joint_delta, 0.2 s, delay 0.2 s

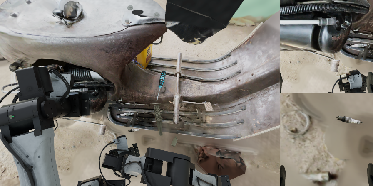R joints 75 130 63 -6 31 54, 187 140 167, 56 11 -82, 26 -96 4, 97. L joints 14 76 99 -83 6 10, 275 278 571, 50 2 -86, 3 -100 0, 98. Camera 37 52 1068, 48 -1 -88, -4 -100 -1

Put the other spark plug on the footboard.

R483596563544479521501
